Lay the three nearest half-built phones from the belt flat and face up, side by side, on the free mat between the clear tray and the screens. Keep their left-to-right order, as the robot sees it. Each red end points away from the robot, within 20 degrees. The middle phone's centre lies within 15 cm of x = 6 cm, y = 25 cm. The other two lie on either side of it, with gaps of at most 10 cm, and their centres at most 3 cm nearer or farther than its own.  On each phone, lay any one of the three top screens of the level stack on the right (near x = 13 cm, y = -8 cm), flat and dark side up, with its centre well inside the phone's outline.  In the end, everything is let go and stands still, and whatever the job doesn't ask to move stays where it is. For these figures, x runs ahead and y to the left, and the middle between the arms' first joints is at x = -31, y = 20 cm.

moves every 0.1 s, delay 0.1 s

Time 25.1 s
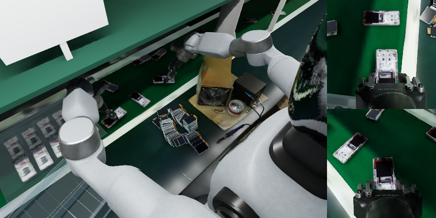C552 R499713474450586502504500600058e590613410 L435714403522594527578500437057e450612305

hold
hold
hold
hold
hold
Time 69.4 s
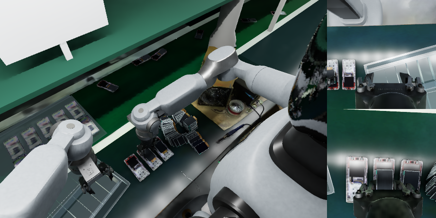C552 R482720354501600500572499570042e558621397 L445687305506600493425500434067e435577227

R498502497e502510497
R498500497e502509498
R500501495
R500500498
hold
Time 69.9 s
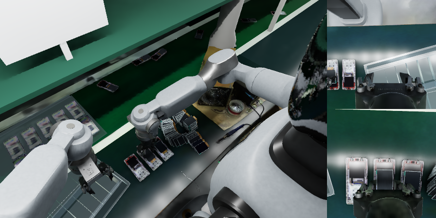C552 R482721353500600500572500569042e559624397 L445687305506600493425500434067e435577227

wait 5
R500500500500501500514
R500501500500501500510
R500501500500500500507
hold
R502486503500494500500
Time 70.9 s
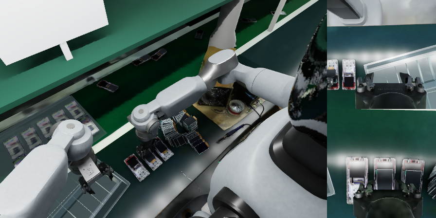C552 R482721353500600500573500569051e559623397 L445687305506600493425500434067e435577227

R505471505500489500500
R508466511501485501500e512481513
R512472513501482501500e515479514
R519483518500481500500
R523490522500481500500
